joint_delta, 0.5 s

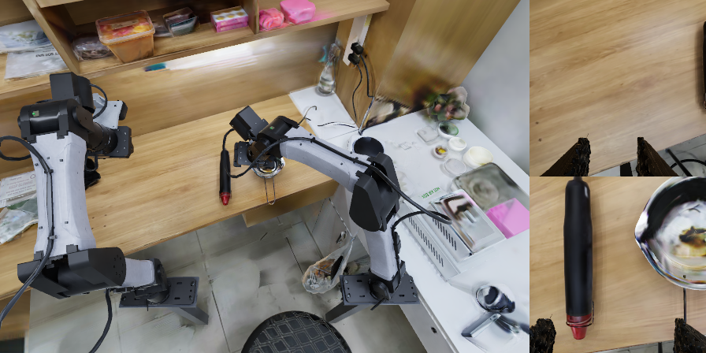R joints 49 117 108 -53 6 46, 342 56 158, 37 27 -89, 7 -96 -26, 69. L joints 13 77 98 -83 6 10, 277 356 306, 46 1 -89, 1 -100 0, 30. Camera -162 17 857, 54 -1 -84, -1 -100 0

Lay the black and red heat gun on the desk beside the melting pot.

R327208308362509327501 L500500500500500500501
